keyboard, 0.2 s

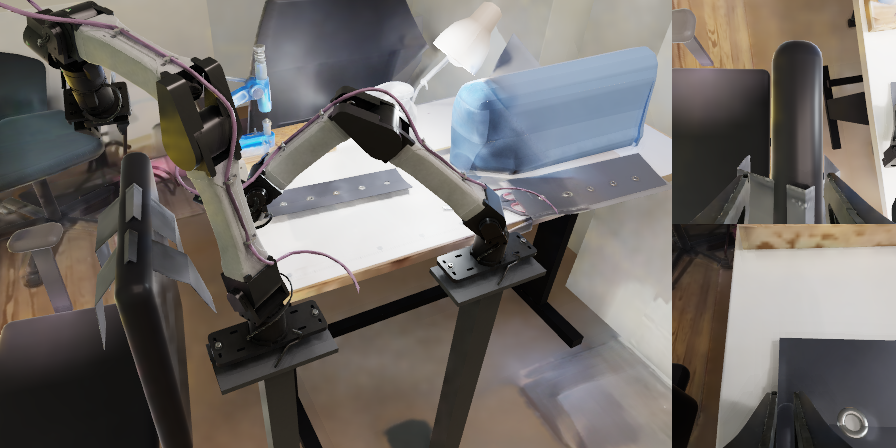R -218 775 979, -26 56 78, 94 -3 33, 8. L -410 525 884, -11 90 42, 96 -1 28, 37. Camera 802, 0 65 76, 100 0 0

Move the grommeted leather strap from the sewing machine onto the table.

R> d1 f1 k1 z29
